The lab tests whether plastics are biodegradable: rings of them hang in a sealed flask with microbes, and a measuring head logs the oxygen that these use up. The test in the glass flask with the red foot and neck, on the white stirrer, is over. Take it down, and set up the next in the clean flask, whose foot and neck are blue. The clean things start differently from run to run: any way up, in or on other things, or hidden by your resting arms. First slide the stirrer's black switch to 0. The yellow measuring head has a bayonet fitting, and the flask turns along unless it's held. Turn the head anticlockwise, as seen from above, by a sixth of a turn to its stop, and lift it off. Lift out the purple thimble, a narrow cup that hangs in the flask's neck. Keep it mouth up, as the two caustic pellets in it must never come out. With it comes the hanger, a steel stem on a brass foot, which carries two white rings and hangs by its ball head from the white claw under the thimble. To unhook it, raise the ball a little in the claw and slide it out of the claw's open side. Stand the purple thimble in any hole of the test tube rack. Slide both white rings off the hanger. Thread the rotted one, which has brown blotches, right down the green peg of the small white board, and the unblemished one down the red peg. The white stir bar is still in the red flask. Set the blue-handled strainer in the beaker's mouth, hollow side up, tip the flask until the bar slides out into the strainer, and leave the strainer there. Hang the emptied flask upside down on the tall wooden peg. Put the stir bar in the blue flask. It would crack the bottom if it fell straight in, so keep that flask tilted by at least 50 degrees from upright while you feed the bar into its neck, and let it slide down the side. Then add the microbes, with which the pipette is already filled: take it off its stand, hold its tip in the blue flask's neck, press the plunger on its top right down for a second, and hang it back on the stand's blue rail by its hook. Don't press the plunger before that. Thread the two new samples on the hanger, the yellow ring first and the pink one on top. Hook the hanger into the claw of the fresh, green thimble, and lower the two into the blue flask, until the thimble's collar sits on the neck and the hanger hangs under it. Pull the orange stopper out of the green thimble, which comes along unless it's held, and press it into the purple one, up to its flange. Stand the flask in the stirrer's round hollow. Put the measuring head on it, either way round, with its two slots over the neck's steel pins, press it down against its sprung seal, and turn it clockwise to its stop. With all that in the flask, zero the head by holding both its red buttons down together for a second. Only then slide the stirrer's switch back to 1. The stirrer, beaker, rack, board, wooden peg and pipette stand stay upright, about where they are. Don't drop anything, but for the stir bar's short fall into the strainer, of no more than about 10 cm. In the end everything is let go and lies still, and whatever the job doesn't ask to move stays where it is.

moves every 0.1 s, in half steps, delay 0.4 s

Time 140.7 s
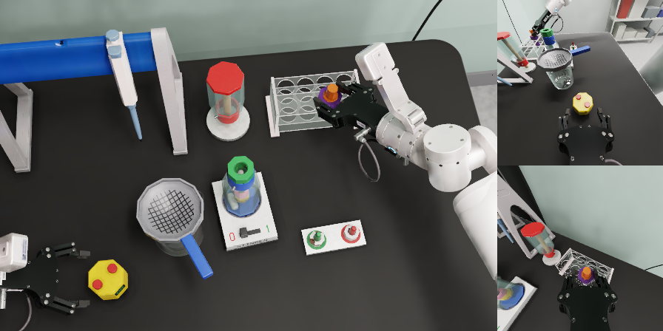C566 R535726381446549568579501561056e597677262 L438736304582556509510500401070e380663227

R500496502
hold
R504480494 L522514504
R511462487 L542530505
